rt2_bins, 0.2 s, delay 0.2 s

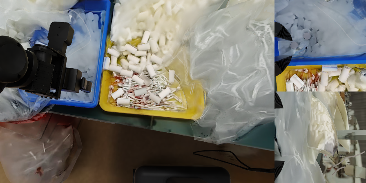R 364 -437 246, 89 37 -27, 38 -92 -1, 94. L 344 404 80, 8 -15 -99, -13 -98 14, 30. Camera 175 241 780, 22 0 -97, 2 -100 1

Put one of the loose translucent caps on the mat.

0 128 128 128 128 128 128 0 130 129 126 128 134 128 180
